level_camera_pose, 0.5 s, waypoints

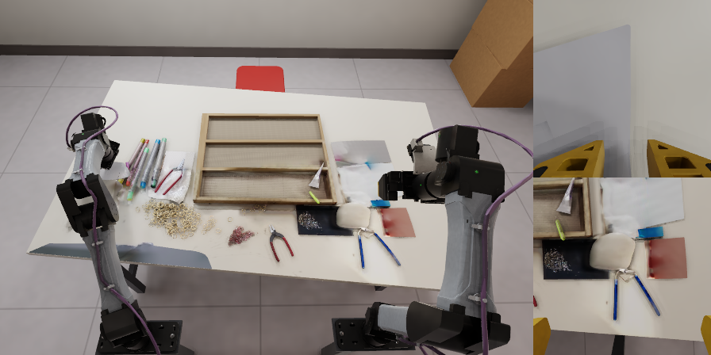R 347 629 388, -2 89 45, 100 3 -1, 93. L -549 905 671, -31 88 37, 29 -28 91, 23. Camera 932, 2 83 55, 100 -2 0
R587657347498589545600503499093 L363726418469588537529472591023

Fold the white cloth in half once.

L362730420468586540530469590022
